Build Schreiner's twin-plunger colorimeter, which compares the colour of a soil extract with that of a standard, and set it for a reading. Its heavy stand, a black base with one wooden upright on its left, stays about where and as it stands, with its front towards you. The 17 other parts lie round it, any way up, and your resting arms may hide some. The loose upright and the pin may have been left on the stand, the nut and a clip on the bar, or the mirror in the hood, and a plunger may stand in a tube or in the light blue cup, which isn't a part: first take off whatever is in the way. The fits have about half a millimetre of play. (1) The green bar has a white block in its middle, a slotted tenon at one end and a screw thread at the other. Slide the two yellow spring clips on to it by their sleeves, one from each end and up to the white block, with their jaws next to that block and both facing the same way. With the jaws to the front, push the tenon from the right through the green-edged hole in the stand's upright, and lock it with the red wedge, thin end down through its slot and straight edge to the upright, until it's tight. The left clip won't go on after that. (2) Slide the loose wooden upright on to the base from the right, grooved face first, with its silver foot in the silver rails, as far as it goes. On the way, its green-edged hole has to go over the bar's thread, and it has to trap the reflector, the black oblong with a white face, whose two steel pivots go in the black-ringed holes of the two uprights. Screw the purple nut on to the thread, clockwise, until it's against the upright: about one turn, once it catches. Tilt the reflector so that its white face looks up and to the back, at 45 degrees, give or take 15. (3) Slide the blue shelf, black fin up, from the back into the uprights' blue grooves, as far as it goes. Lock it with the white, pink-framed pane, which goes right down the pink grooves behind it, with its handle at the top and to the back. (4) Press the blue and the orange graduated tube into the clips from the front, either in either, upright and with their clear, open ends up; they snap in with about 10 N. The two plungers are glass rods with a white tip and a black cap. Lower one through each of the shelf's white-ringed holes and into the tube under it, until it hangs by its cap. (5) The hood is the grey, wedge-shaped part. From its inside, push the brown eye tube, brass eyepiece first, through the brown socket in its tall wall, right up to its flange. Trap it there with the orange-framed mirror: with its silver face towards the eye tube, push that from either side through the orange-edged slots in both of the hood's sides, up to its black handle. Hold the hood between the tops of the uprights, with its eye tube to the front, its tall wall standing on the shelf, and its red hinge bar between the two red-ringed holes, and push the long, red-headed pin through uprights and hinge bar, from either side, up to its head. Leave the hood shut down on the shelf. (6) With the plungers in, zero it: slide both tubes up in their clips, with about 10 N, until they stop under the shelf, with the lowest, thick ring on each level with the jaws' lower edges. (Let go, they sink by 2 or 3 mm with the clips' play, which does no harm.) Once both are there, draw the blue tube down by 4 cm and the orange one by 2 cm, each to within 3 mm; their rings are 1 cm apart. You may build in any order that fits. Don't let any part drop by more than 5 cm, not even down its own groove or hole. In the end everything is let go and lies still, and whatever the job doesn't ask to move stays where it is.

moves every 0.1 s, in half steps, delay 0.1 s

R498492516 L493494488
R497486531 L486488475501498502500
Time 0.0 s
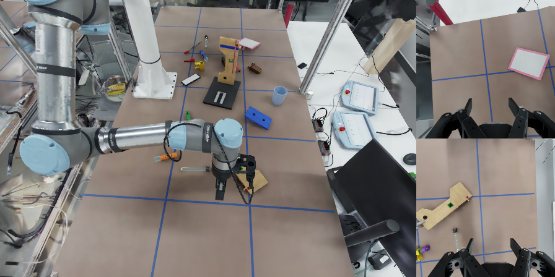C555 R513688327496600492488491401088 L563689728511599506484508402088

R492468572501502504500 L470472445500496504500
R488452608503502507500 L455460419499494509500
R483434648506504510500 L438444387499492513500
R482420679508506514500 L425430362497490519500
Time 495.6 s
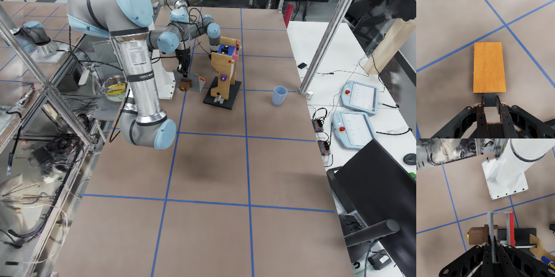C555 R472686485501600504532496595007 L521742587513597520583500445030

L503436501
L502454499
L504470499
L504482499
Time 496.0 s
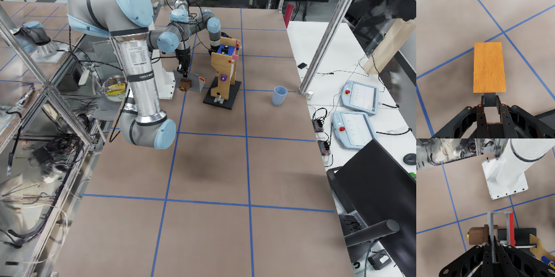C555 R472686485501600504532496595007 L521735587513597520583500445030

L503488497
L503492497
L503494497
L502496499
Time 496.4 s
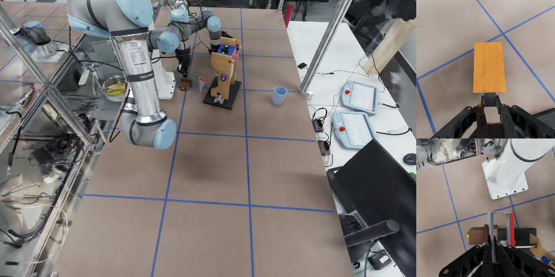C555 R472686485501600504532496595007 L522734587513597520583500445030

hold
hold
hold
hold
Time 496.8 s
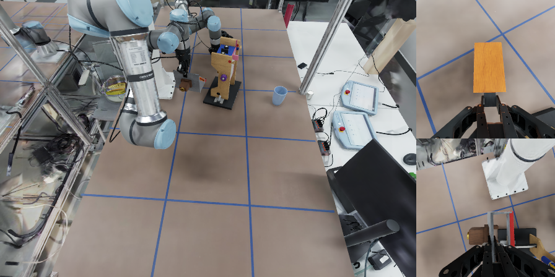C555 R472686485501600504532496595007 L522733587513597520583500445030

hold
R505490491502502499493 L493490494501504502490
R511478485502504499493 L486480486499506503490
R526452468506514498493 L462452470497516508490
R538430455507522497493 L443428454494524511490
R553406438512538493493 L414400439489536515490
R562388428516552492493 L393382430485546517490
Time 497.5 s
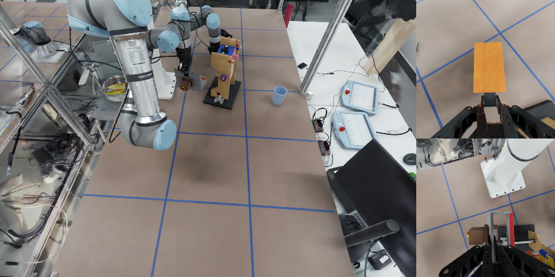C555 R475681482502600506537494593007 L519728584512598518580501440030

R568378422520564490493 L379370427482554520490
R569372419522572489493 L370362426479560519490
R570368417523578487493 L368360425478564520490
R570368417525580486493 L368358425477568518490
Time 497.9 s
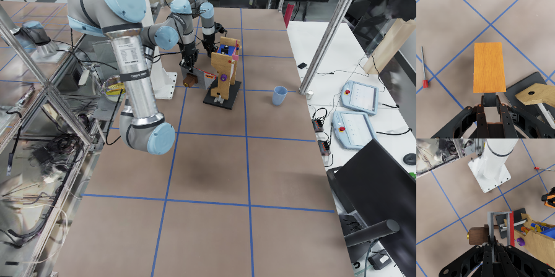C555 R483667473508599512558486580007 L505713576507599509566502425030

R569372417523574487493 L374360425474572517490
R567374420521568488493 L378360425472576517490
R560386427518554491493 L387362424469580514490
R554398434514544492493 L393364424468582512490
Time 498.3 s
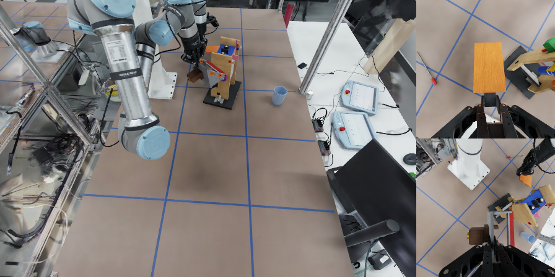C555 R492652463518597517578475557007 L491696567501600497541497409030

R542418447510530494493 L404364424465586509490
R533434459507522497493 L411366421464588508490
R521456472504512499493 L426368420461590505490
R513472484502508499493 L436370418460592503490
